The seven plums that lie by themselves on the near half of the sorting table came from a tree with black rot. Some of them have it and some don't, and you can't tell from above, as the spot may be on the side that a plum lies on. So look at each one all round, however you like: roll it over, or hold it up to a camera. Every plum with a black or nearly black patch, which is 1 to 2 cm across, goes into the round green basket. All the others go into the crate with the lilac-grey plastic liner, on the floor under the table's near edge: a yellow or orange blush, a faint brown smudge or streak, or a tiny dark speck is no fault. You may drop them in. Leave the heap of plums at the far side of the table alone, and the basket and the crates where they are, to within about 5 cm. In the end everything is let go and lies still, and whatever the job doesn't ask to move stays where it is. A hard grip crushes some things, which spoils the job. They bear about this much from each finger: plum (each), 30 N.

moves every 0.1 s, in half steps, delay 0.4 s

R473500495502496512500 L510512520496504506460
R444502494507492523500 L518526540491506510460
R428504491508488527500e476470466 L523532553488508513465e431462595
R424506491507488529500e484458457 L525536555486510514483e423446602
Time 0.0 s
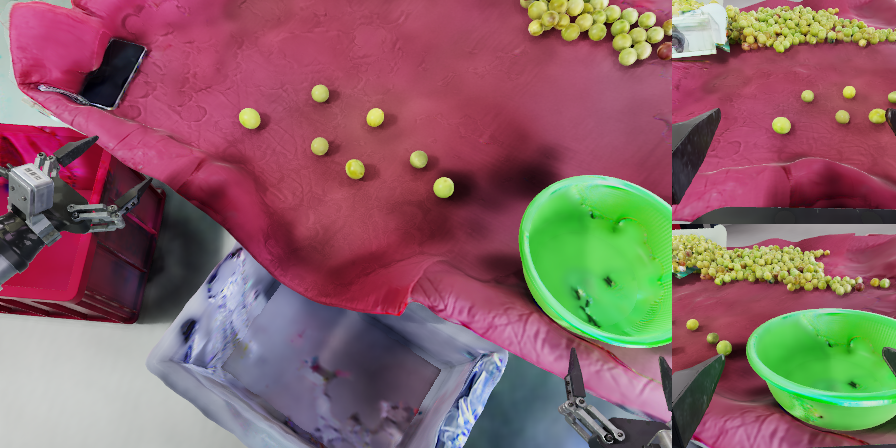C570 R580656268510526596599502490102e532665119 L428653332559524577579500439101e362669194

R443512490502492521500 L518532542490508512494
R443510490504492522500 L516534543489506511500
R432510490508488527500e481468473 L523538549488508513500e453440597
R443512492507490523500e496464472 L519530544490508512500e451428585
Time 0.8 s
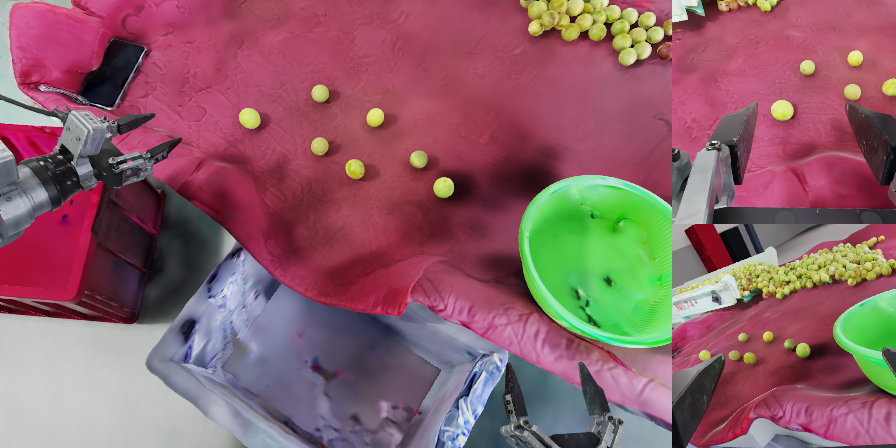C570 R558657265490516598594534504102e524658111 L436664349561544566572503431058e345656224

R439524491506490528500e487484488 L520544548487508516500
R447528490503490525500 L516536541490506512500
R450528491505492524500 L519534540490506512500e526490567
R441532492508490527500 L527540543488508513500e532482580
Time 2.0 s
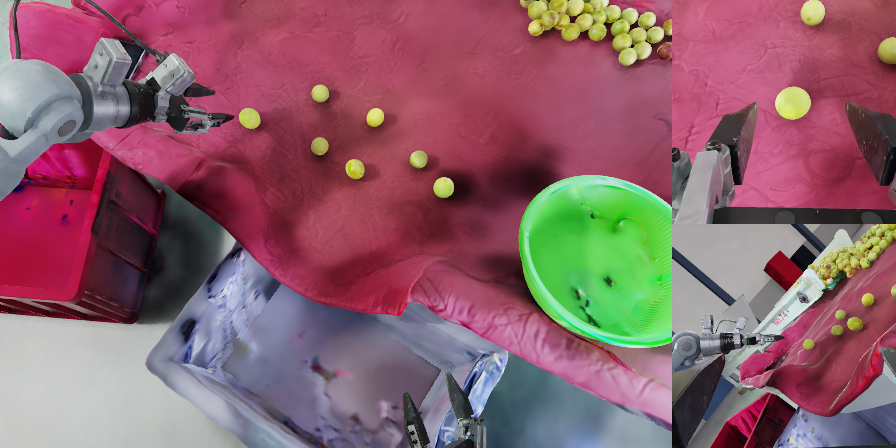C570 R525671261469492595563573527102e514655108 L451687372556572542558502419058e350632270

R485516499502498510500 L507516512496502506500
R487512499503498507500 L506514511
R489510498503496507500e514504503 L505512507497502503500
R489510500503498507500e516502502 L505512507
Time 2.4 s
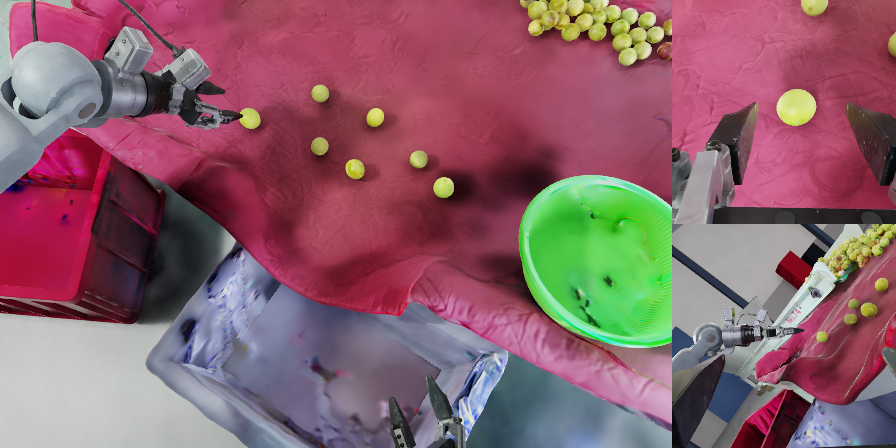C570 R520674260466488593556577530102e516655108 L453691375554576538556501417058e354628277

R489512498502498506500 L505510509497502503500
R487510499500496506500 L507512506
R494506500 L504504505
Le501488504
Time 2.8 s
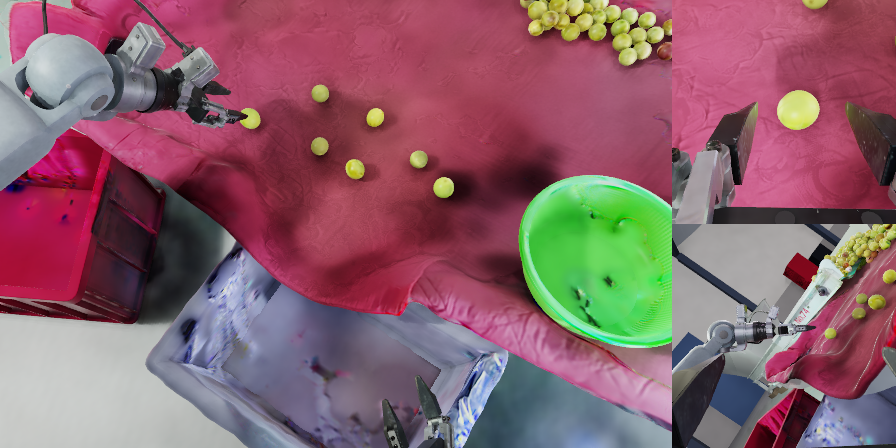C570 R518677260466484593551579533102e517656109 L455694376552578535555501417058e357626280

Le500486504
L497500503
hold
hold
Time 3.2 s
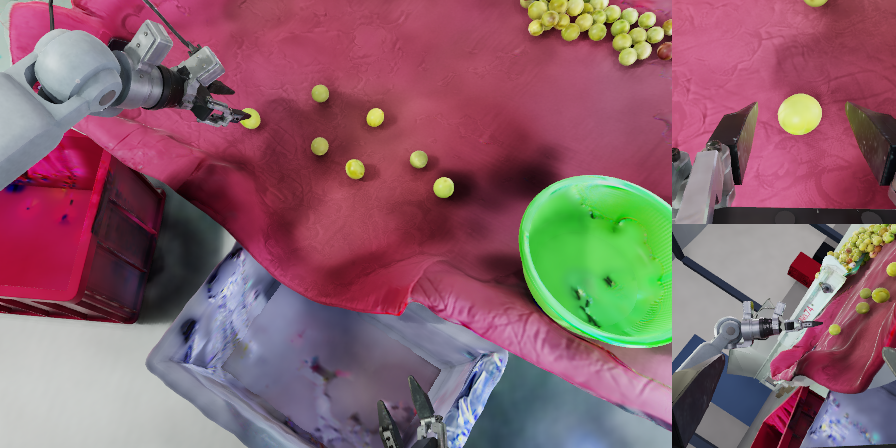C570 R516678260465483592549581534102e518657110 L456696377551579534555500416058e359626282

hold
hold
L503510501
L503520501
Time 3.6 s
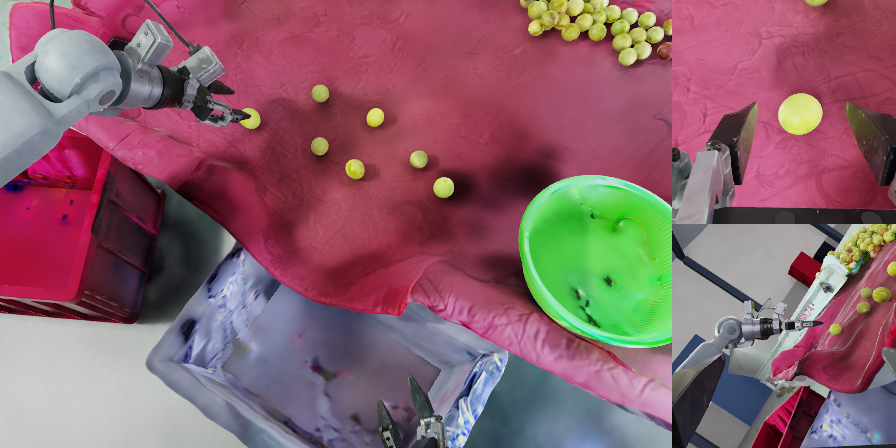C570 R516678260464483592548581534102e518657110 L456696377551579534554500416058e359625283

L504530499
L504532499e508492510
L504530499e508488510
L503528501
L505526502
L504522500
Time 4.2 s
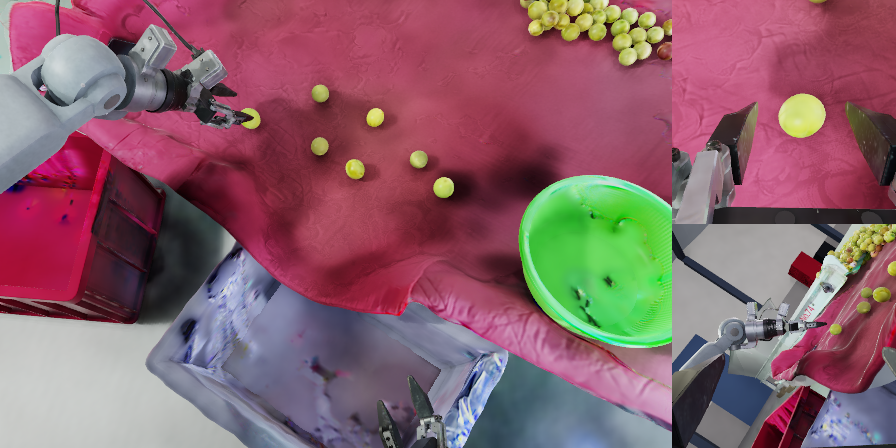C570 R516678260464483592548581534102e518657110 L456698378552579534555501416058e359625283

L502520499
L500518500e507488508
L502518499e508484510
L501516502
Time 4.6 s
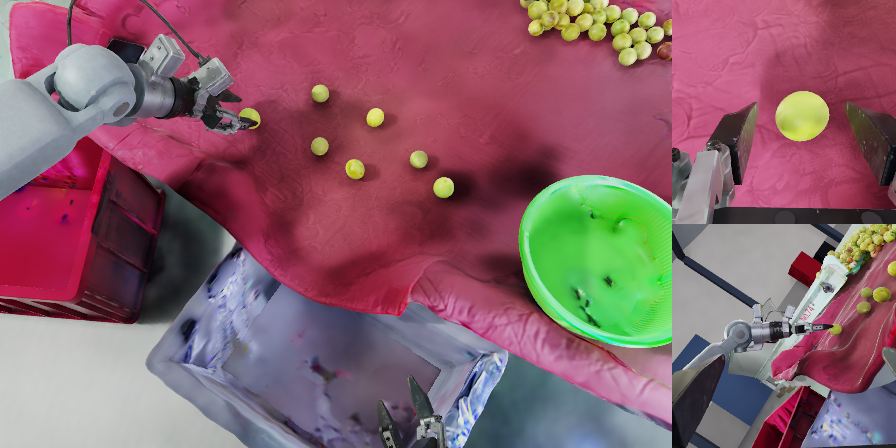C570 R516678260464483592548581534102e518657110 L457703378552579534554501416058e361625285

L503512501
L501506502500500500474
L500502500498500501474
L499502498498500501481e502486506
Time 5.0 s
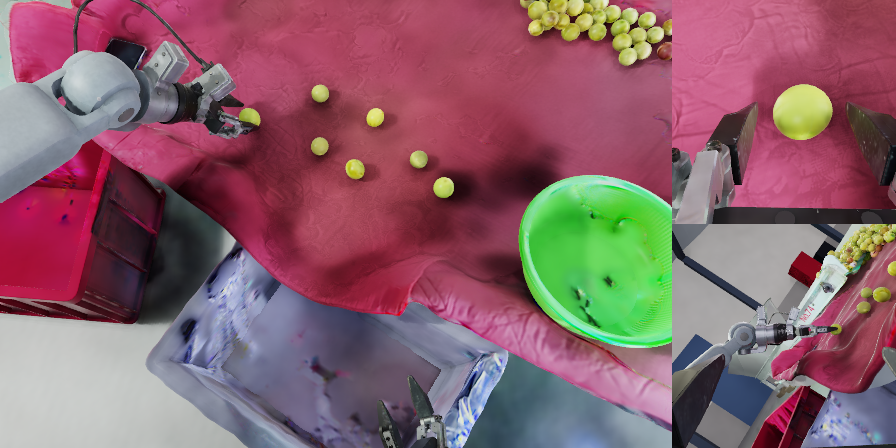C570 R516678260464483592548581534102e518657110 L458707378551579534555500416058e362623286

L501502497500502500494e501486504
L499502498501502502494
L497502499500500500494
L499502498500500500504
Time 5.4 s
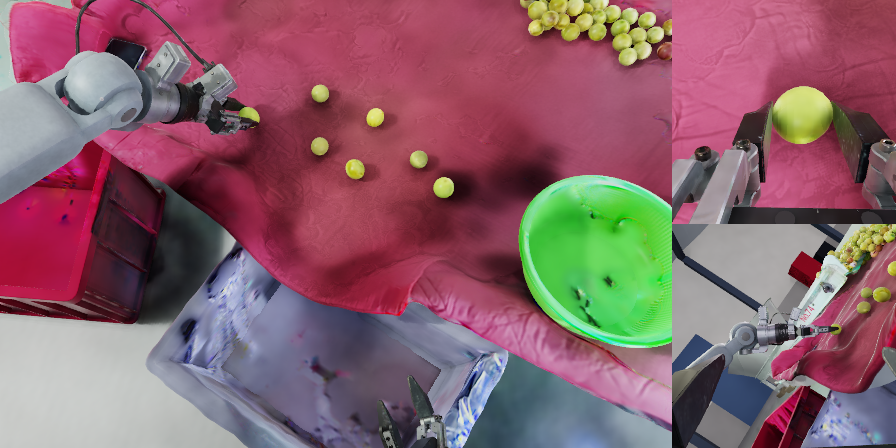C570 R516678260464483592548581534102e518657110 L458708378551579534555500416038e363623286

L503482475499500496500
L510460453496502495500
L520440428492508484500
L532426415490510474500
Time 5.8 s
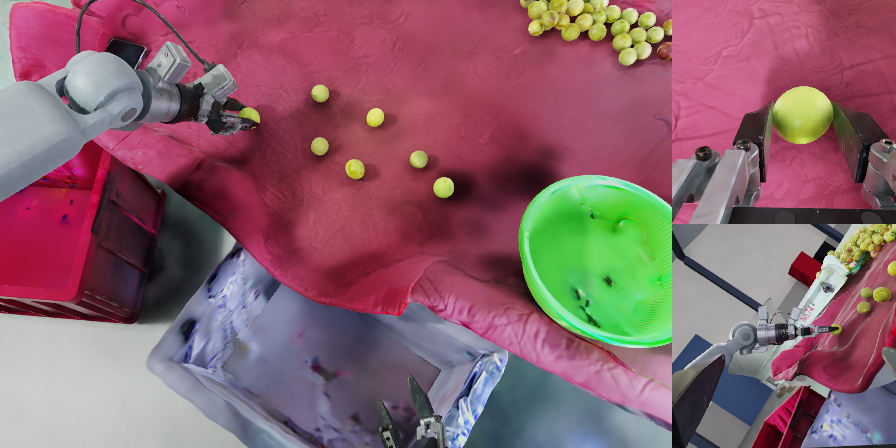C570 R516678260464483592548581534102e518657110 L458708378552579534554501416038e362622286

L524430412489510472500
L528434406489512470500
L528436404487512471500
L526436405487512471500
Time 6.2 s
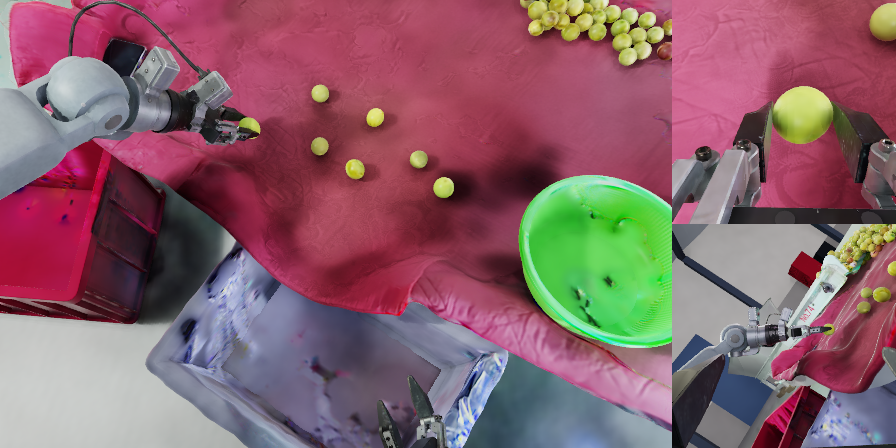C570 R516678260464483592548581534102e518657110 L460700368558576528552492415038e356619282

L526434405487510471500
L524438405487510473500
L525438403487512473500
L525438403487512471500
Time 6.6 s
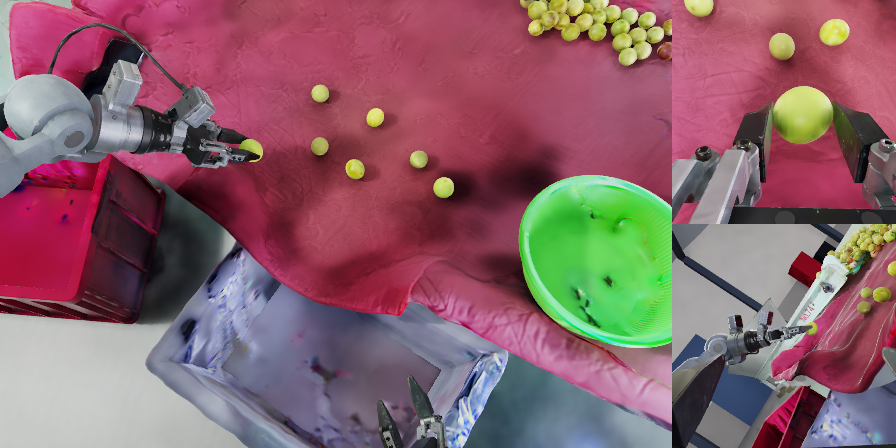C570 R516678260464483592548581534102e518657110 L465687349575564517542474413038e347616273

L523438403487510471500
L523440403487510473500
L524442401487512471500
L524440399487512471500
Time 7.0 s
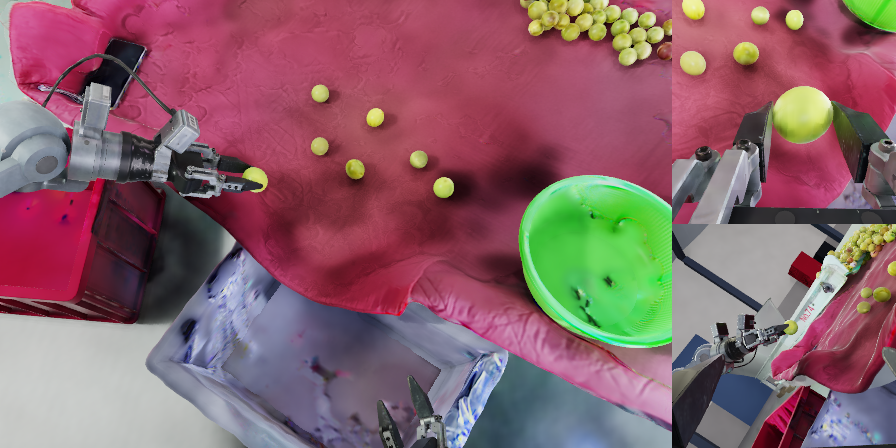C570 R516678260464483592548581534102e518657110 L469674330587549505529458414038e341612264

L521444402486510473500
L522440400485510472500
L522442400485510472500
L522442400485512472500
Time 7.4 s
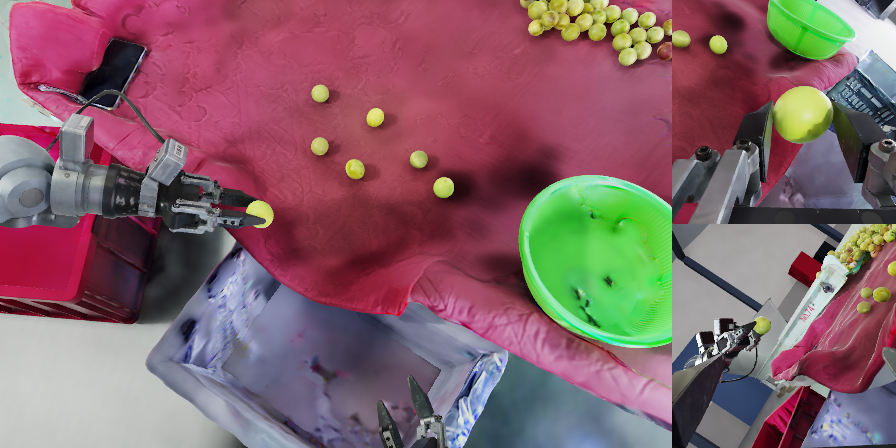C570 R516678260464483592548581534102e518657110 L474661311595530495512446416038e337609258

L520444407487510473500
L518448414488510475500
L510470449492506486500
L504490483
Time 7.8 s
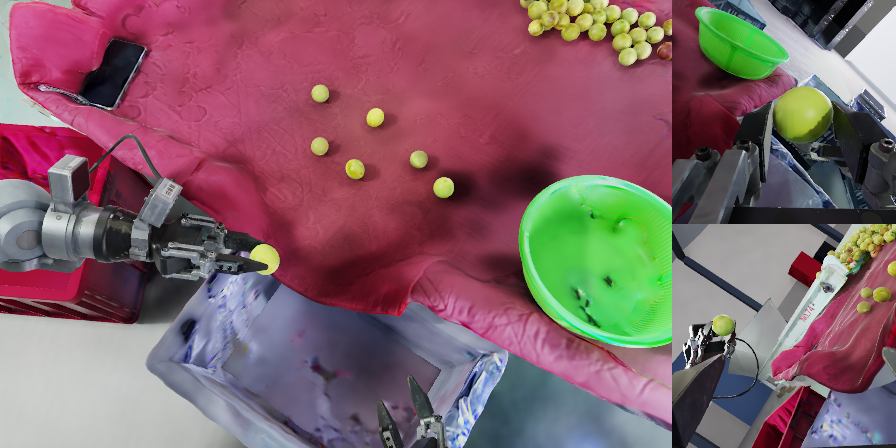C570 R516678260464483592548581534102e518657110 L478651294598512487497438421038e335607254

hold
hold
hold
L499500503524498495500
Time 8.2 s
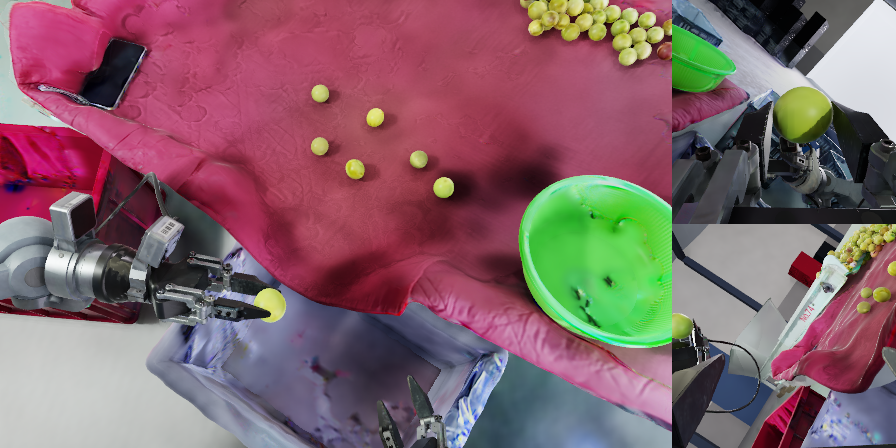C570 R516678260464483592548581534102e518657110 L481641278598495480482434427038e335607253

L500500500550496490500
L500498500563496487520
L500498500570496486520
L501498502540498493515
L501498502508500499505
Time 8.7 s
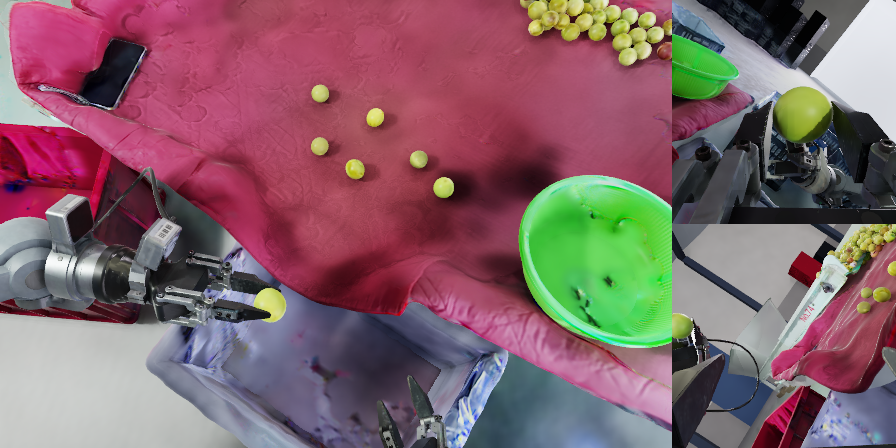C570 R516678260464483592548581534102e518657110 L481641278598495481481445419038e335607253

hold
hold
hold
hold
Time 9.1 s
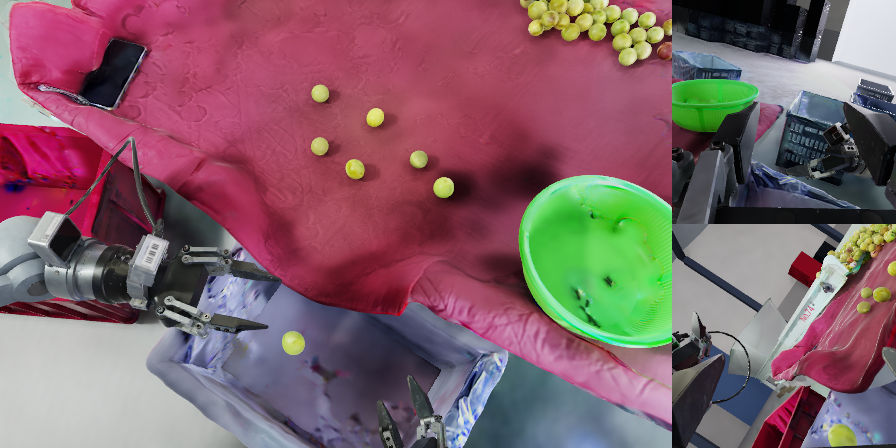C570 R516678260464483592548581534102e518657110 L481641278598495481480478404055e335607253

hold
hold
L505502509498498501500e502504506
L521512533493492503500e510514522
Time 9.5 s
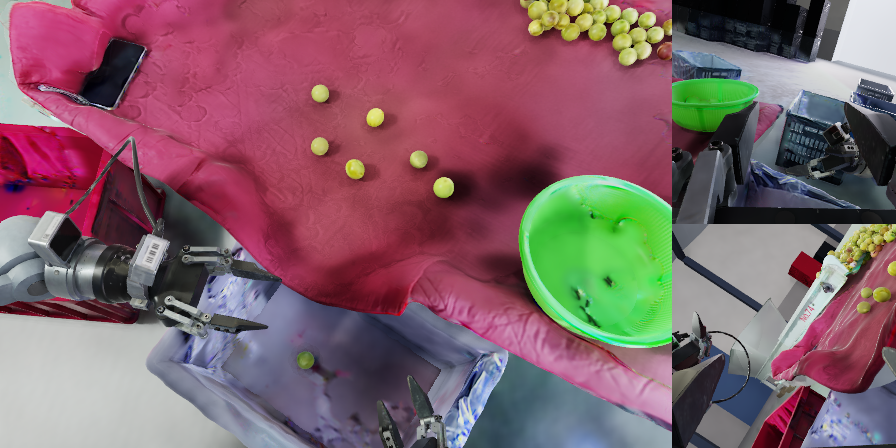C570 R516678260464483592548581534102e518657110 L481641278598495481480478405056e335607253

L543528563485486506500e522526545
L564550583479484512500e537532569
L579574596476482520500e553530589
L590596603477480530500e571518601
L593620599480482542500e587502610
L586634598485484551500e602480611
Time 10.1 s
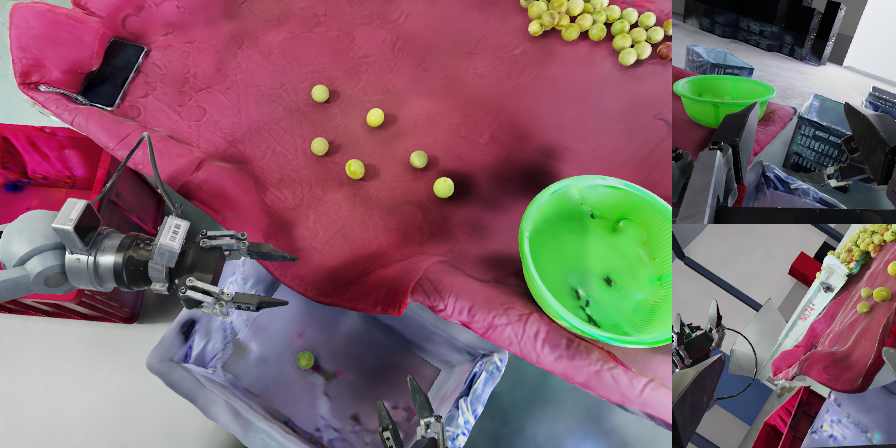C570 R516678260464483592548581534102e518657110 L488645287599497488488470406056e339610260

L566640599496484557500e613458605
L538636605507484564500e618436590
L507618615515482567500e617420571
L479586626522482564500e612412552
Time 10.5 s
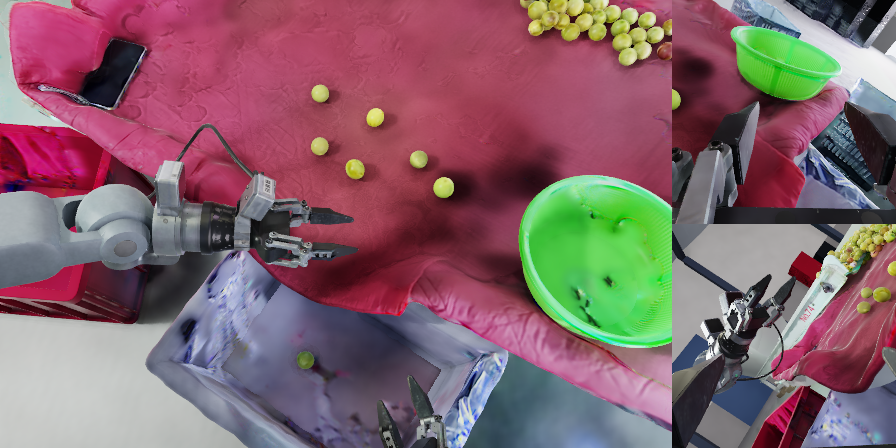C570 R516678260464483592548581534102e518657110 L507666307598521501510454412056e354612280

L460552626527484558500e598412533
L452524617527486548500e582422518
L455504596522488536500e560438507
L468498562515492522500e537462501
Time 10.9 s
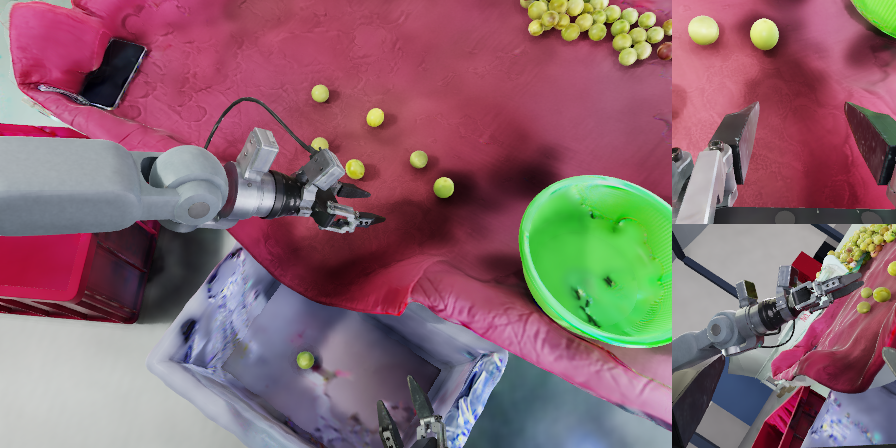C570 R516678260464483592548581534102e518657110 L513692328578561514540469414056e378600297

L487498527505496509500e515484501
L491504505
L494504502
L496504501
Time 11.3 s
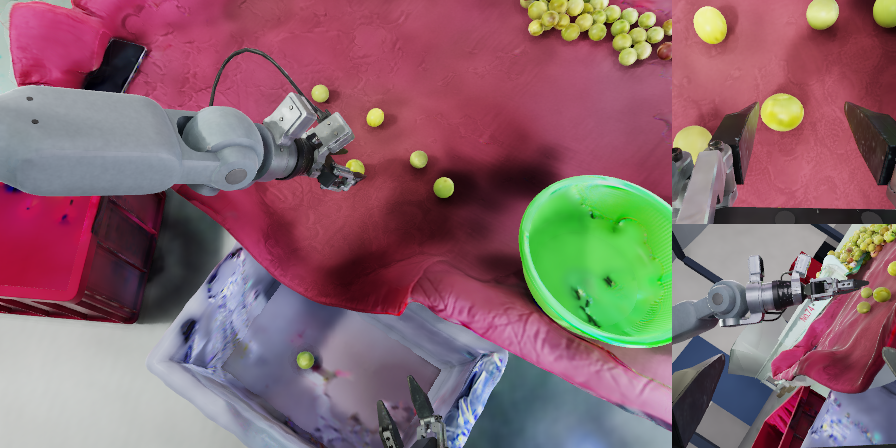C570 R516678260464483592548581534102e518657110 L505697349554578532553498415056e393587302

L496504501
L496504501
hold
hold
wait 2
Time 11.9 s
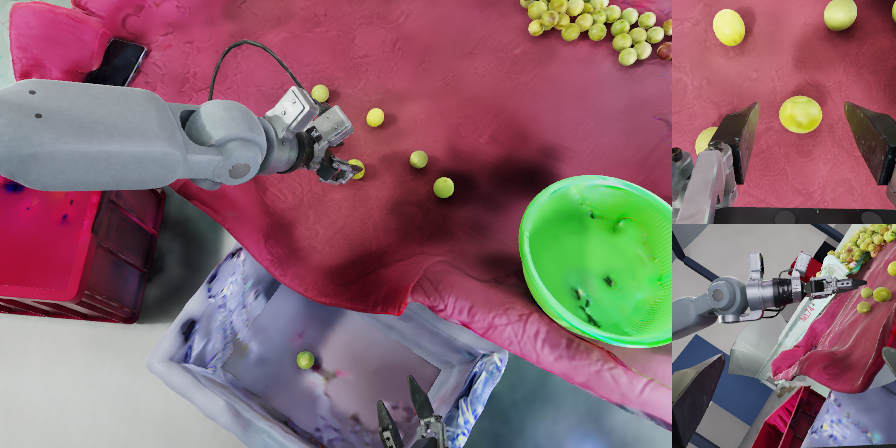C570 R516678260464483592548581534102e518657110 L504697351551579533554500416056e395585302

L502510499
L504520500
L506526500
L506528500
L507528502
L505526502
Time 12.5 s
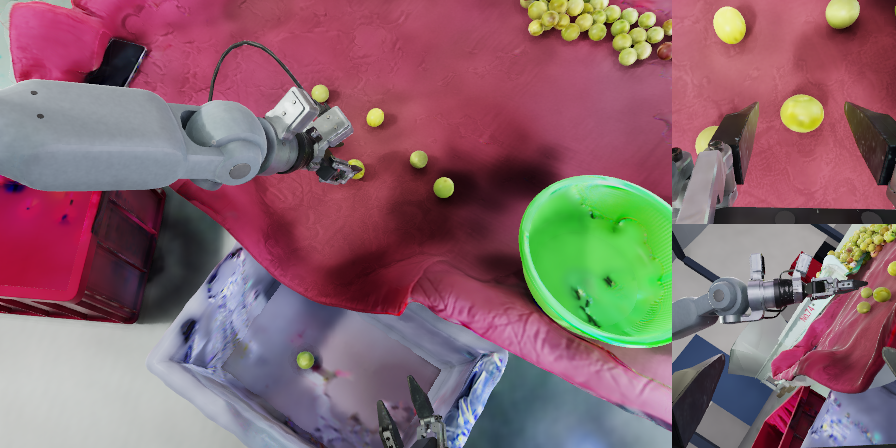C570 R516678260464483592548581534102e518657110 L504698351551579533554500416056e395585302

L503524503
L503522503
L503518501
L504514500
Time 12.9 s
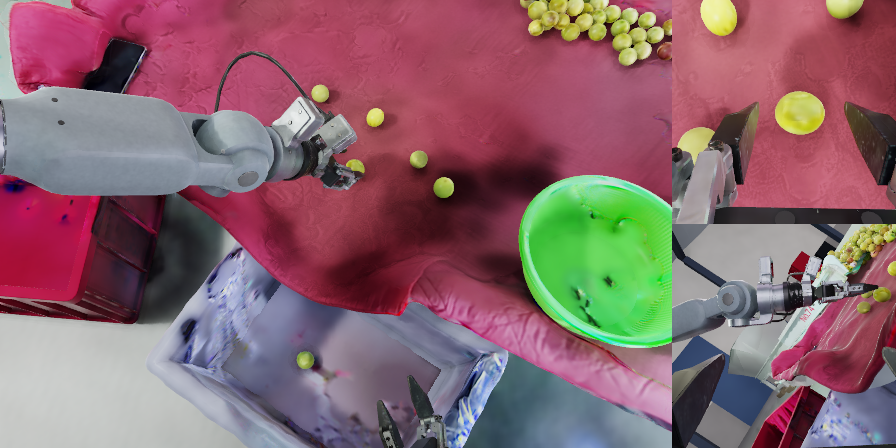C570 R516678260464483592548581534102e518657110 L505703351551579533554500416056e398588303

L504514500
L504514500
L503512501
L503506501500500500474
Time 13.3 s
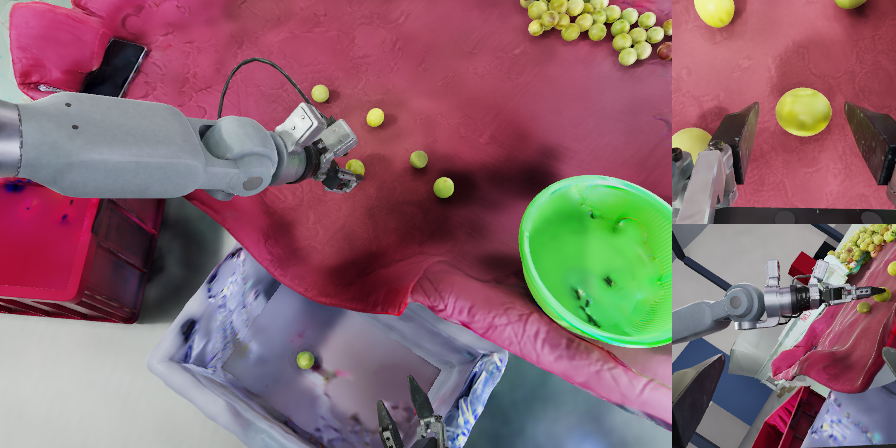C570 R516678260464483592548581534102e518657110 L506707352551579533554500416056e400591304

L502500499500500500474
L502498499500500500481
L500498500500500500494
L502498499500500500494
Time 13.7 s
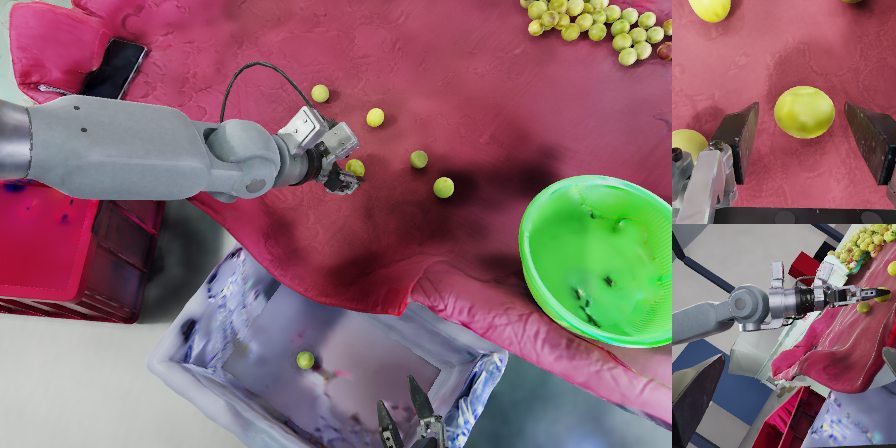C570 R516678260464483592548581534102e518657110 L506709352551579533554500416056e401592304

L502498499500500500494
L497474482498502494504
L493452464496504489500
L492434445490508478500
L494430427485512472500
L488432423483510468500
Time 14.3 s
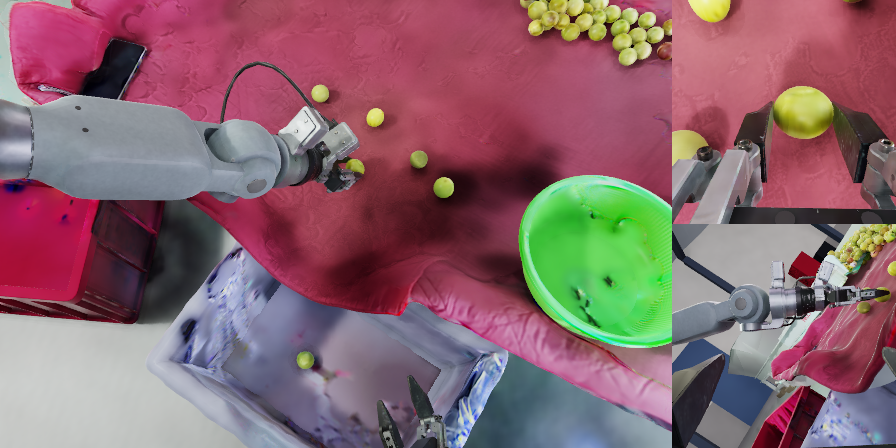C570 R516678260464483592548581534102e518657110 L506709351551579533554500416037e399592304

L488436419483510468500
L486442418482512468500
L488442417482512468500
L484444418483510468500
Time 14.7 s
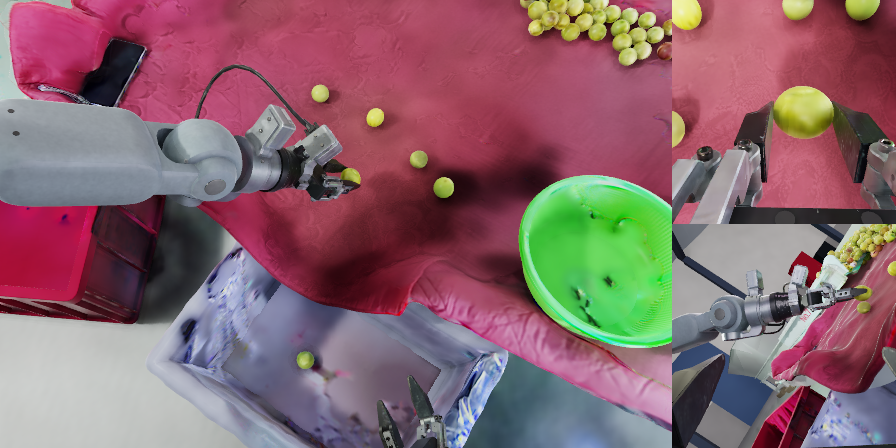C570 R516678260464483592548581534102e518657110 L504696340565572523548485414037e385589299

L485444416483510468500
L485446416482510468500
L484446414482512468500
L482448415483512468500
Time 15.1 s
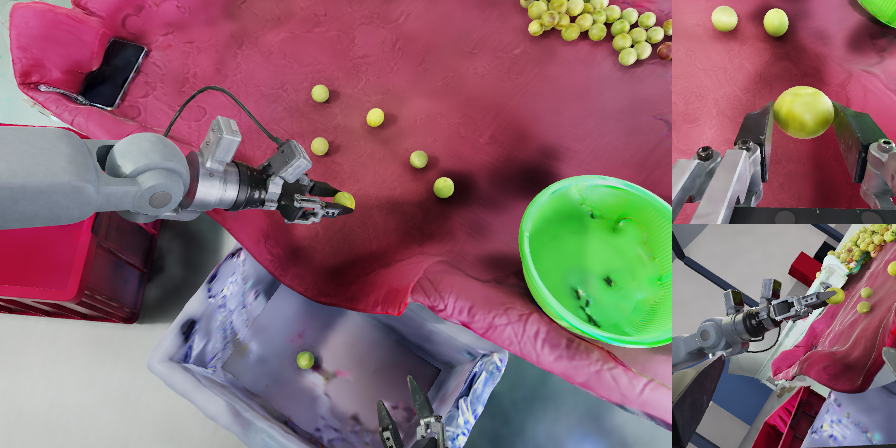C570 R516678260464483592548581534102e518657110 L502684323582557509535463414037e368591291

L483450417484510470500
L482452415482510470500
L484448412482512468500
L482450415482510468500
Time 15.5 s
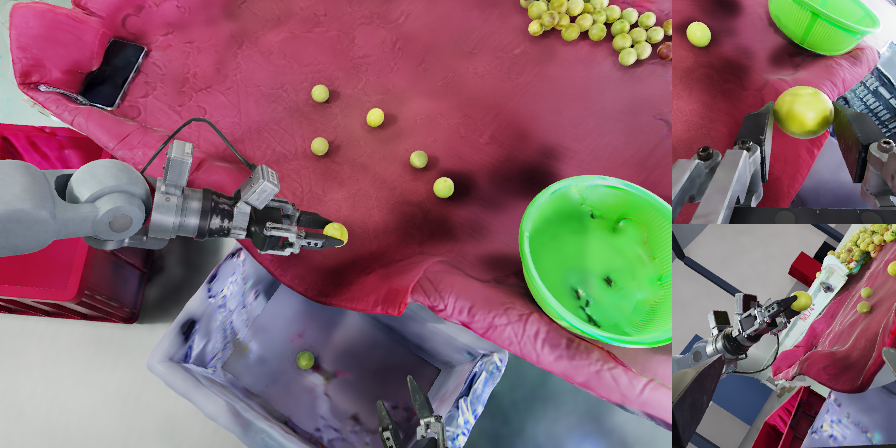C570 R516678260464483592548581534102e518657110 L499673308592539498520448417037e358595284

L482450415482510468500
L484454418480510471500
L485458427484510474500
L491478459491506486500
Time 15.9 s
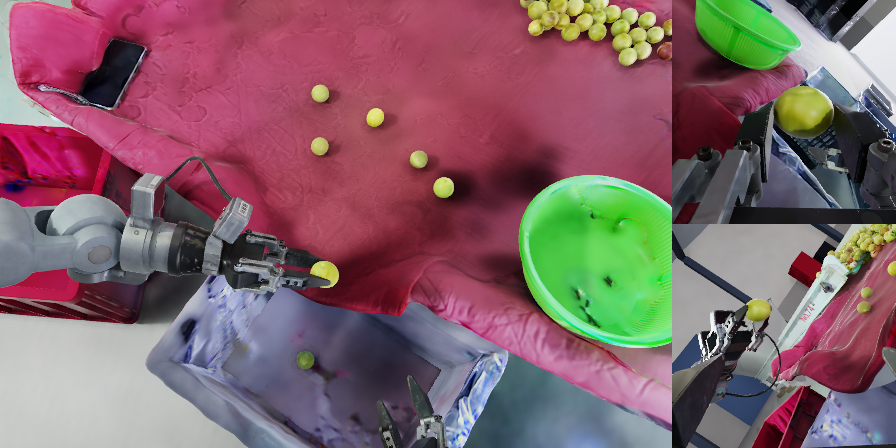C570 R516678260464483592548581534102e518657110 L495661289598513485497435424037e350600277

L497496486
hold
hold
L498500501525496493500
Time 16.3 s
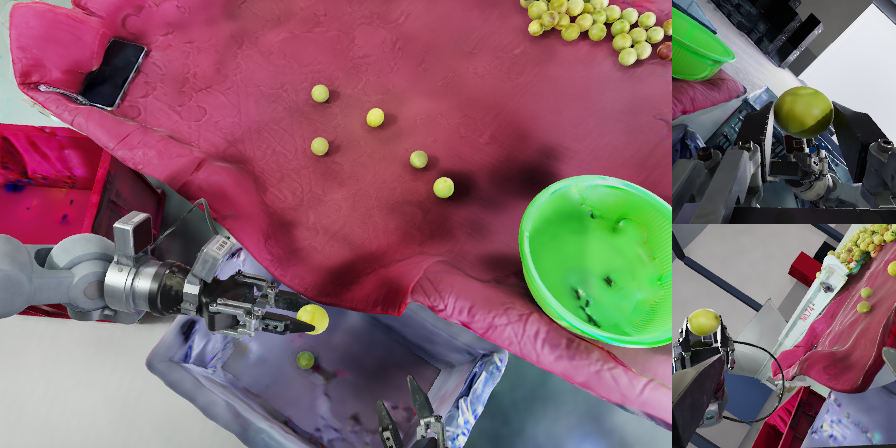C570 R516678260464483592548581534102e518657110 L492652275597493478480430432037e348603274

L498500501549494488500
L500500500561494485521
L501498502569492484521
L501498502540496491516
L501496502509498496505
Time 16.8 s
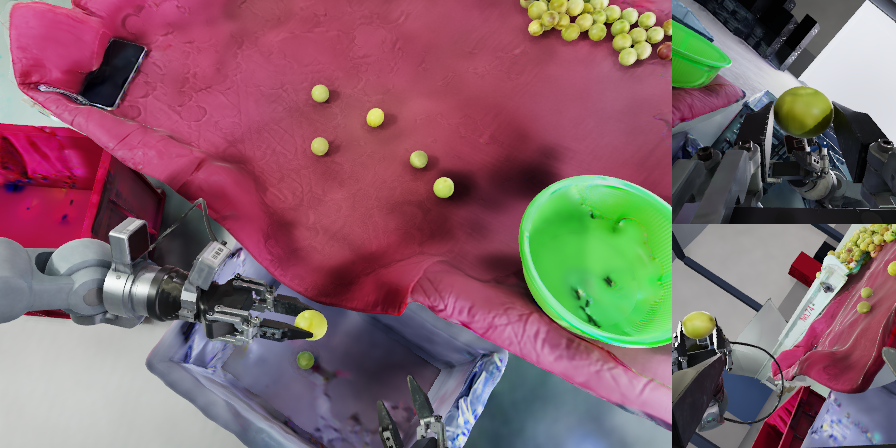C570 R516678260464483592548581534102e518657110 L492651273597491478477439424037e348604274

hold
hold
hold
hold
